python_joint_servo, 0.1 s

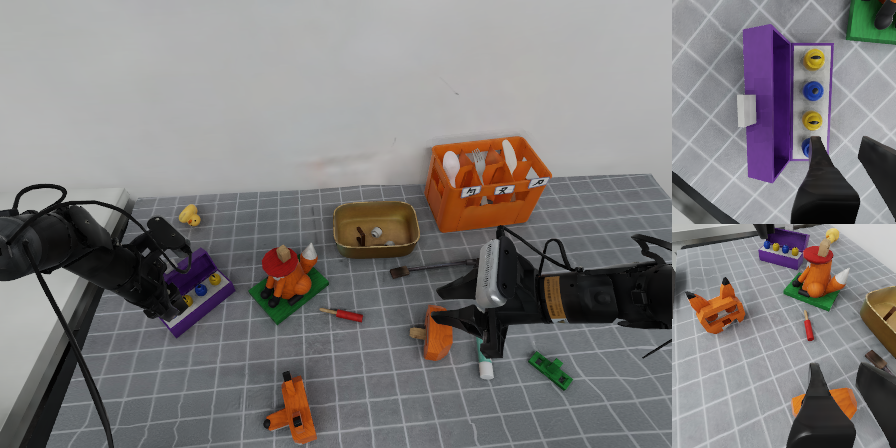R joints 13 93 -32 -87 -45 39, 270 -93 139, 25 78 -58, 95 -31 0, 30. L joints 15 100 -52 -20 40 69, 322 320 83, 16 -18 -97, -70 -71 1, 32. Camera 11 42 616, 66 2 -75, -1 -100 -3
right.servo_j([0.222, 1.624, -0.553, -1.521, -0.784, 0.677])
right.gripper.move(0.030)
left.servo_j([0.259, 1.753, -0.915, -0.354, 0.698, 1.204])
left.gripper.move(0.032)

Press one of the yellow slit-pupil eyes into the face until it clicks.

left.servo_j([0.260, 1.793, -0.940, -0.369, 0.674, 1.210])
